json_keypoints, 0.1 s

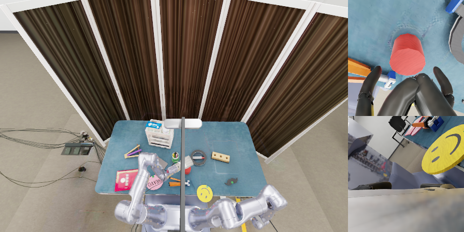R 93 -295 51, 2 99 -14, 63 -12 -77, 43, tips -16 93 120, -32 124 143, -31 74 86, -43 74 67, -58 71 57. L 356 -74 85, -20 -11 -97, 51 -86 -1, 80, tips 26 80 134, 44 145 145, 34 77 77, 47 83 63, 62 81 51. Camera -63 18 1289, 62 2 -79, 3 -100 0
{"right": {"points": [90.4, -413.5, 68.7, 72.9, -290.8, 75.7, 112.7, -298.7, 27.2], "thumb": [-15.6, 93.2, 119.8], "index": [-32.1, 123.9, 143.3], "middle": [-31.1, 74.1, 86.0], "ring": [-42.6, 74.4, 67.1], "little": [-58.5, 71.3, 57.2]}, "left": {"points": [381.0, -59.9, 201.7, 382.0, -116.5, 84.7, 330.9, -30.8, 85.4], "thumb": [26.4, 80.1, 134.5], "index": [43.7, 144.9, 145.4], "middle": [33.7, 76.9, 77.0], "ring": [46.7, 83.4, 62.7], "little": [61.5, 80.9, 51.3]}}

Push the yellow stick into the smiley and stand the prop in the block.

{"right": {"points": [79.0, -409.1, 55.6, 75.8, -286.2, 69.4, 108.4, -294.5, 19.6], "thumb": [-15.8, 92.7, 120.5]}, "left": {"points": [381.2, -60.1, 201.5, 383.3, -118.5, 84.5, 329.8, -28.8, 85.3], "thumb": [26.2, 80.6, 134.1], "index": [43.7, 144.7, 145.4]}}
